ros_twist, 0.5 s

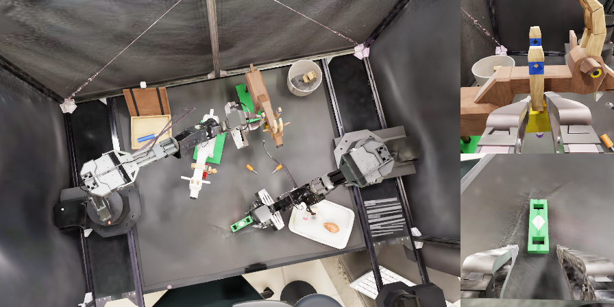R -142 -18 13, -23 73 -65, 95 30 0, 48. L 178 -105 194, 10 -94 -34, -100 -10 -2, 13. Camera -89 61 1346, 15 -4 -99, -19 -98 1

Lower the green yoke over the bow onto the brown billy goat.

right_twist: {linear: {x: 0.000, y: 0.000, z: -0.002}, angular: {x: 0.00, y: 0.00, z: 0.01}}
right_gripper: {position: 0.031}
left_twist: {linear: {x: 0.000, y: 0.000, z: 0.000}, angular: {x: 0.00, y: 0.00, z: 0.00}}
left_gripper: {position: 0.000}
